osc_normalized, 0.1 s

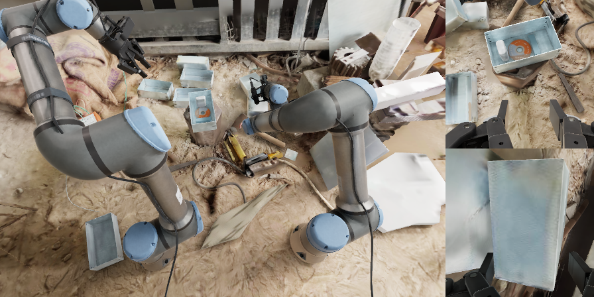R 790 -216 91, 79 4 -62, 58 29 76, 76. L 563 296 426, -5 -51 -86, -99 15 -3, 44. Camera -146 21 1004, 52 0 -85, -4 -100 -3

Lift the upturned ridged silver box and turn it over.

[-0.003, -0.001, -0.001, 0.000, 0.000, 0.000, 0.19, 0.000, 0.000, 0.000, 0.000, 0.000, 0.000, 0.00]
